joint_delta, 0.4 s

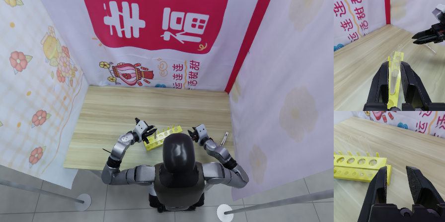R joints -2 -48 3 -48 63 43 -14, 267 -91 145, 78 50 -38, 51 -86 -7, 27. L joints -12 61 31 -43 -70 62 -32, 246 105 231, 53 -77 -36, -82 -57 1, 15. Camera -178 47 1137, 50 -1 -87, -3 -100 -1

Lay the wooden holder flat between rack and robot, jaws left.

R637554403509542492328504 L614479623520569451346485
